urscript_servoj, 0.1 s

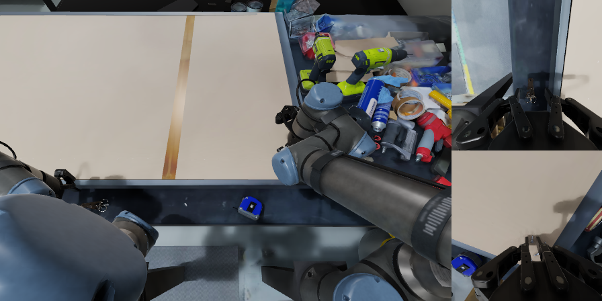R joints -63 -92 -131 -47 90 -1, 418 -245 23, -1 0 -100, 44 -90 0, 20. L joints -31 -72 -146 -52 90 -32, 256 474 30, 0 0 -100, 100 0 0, 60. Camera 88 -11 692, 46 -1 -89, 0 -100 1
servoj([-1.1066, -1.6107, -2.2820, -0.8215, 1.5772, -0.0122]) # right
rq_move(198) # right
servoj([-0.5399, -1.2495, -2.5511, -0.9059, 1.5760, -0.5530]) # left
rq_move(81) # left

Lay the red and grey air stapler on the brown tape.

servoj([-1.1066, -1.5824, -2.2646, -0.8653, 1.5773, -0.0122]) # right
rq_move(186) # right
rq_move(80) # left
